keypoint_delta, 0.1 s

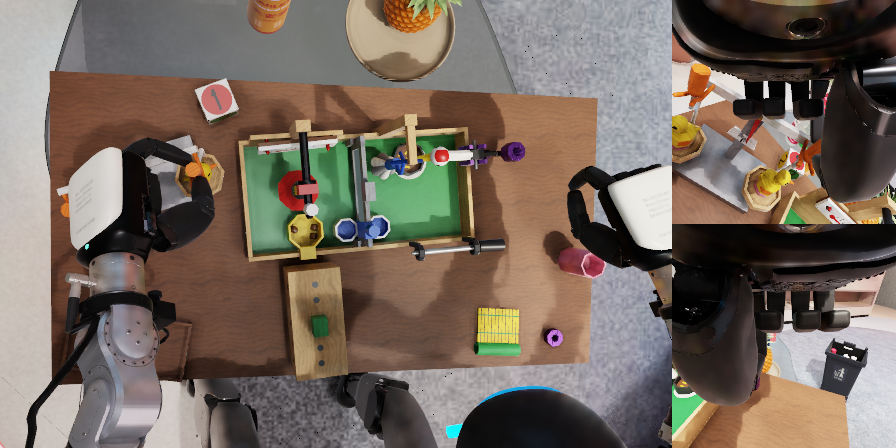R 451 710 10, -11 91 40, 22 41 -89, 0, tips -29 -90 197, -27 -105 208, -11 -72 124, 12 -75 124, 33 -86 130. L -39 679 32, 59 71 39, -57 3 82, 16, tips 4 85 197, 4 119 205, 10 76 122, 32 81 120, 54 87 122. Camera 1016, 18 98 -5, 98 -18 0

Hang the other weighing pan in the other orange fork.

R500500500500500500500500500t500501500i500500500m500500500r500500500 L500500500489500516511499484t500496502i500505502m500500500
